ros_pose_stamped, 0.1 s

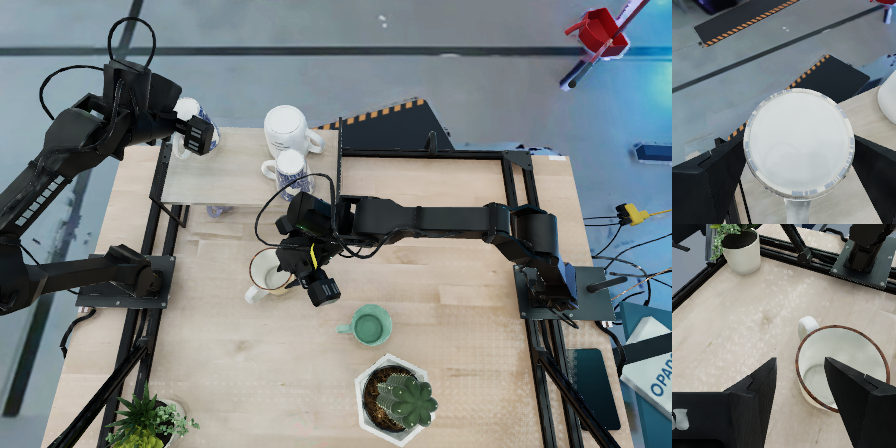R -5 114 167, -36 65 -67, 88 47 -3, 35. L 301 327 264, 67 -22 -71, -40 -91 -9, 69. Camera -171 5 899, 36 2 -93, 3 -100 -1
right_pose: {position: {x: -0.0045, y: 0.1144, z: 0.1673}, orientation: {x: -0.475, y: -0.779, z: -0.200, w: 0.356}}
right_gripper: {position: 0.0349}
left_pose: {position: {x: 0.3013, y: 0.3274, z: 0.2637}, orientation: {x: 0.900, y: -0.207, z: 0.382, w: 0.036}}
left_gripper: {position: 0.0691}

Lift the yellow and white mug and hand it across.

right_pose: {position: {x: -0.0034, y: 0.1155, z: 0.1644}, orientation: {x: -0.451, y: -0.804, z: -0.209, w: 0.325}}
right_gripper: {position: 0.0364}
left_pose: {position: {x: 0.3040, y: 0.3296, z: 0.2610}, orientation: {x: 0.917, y: -0.171, z: 0.358, w: 0.040}}
left_gripper: {position: 0.0283}
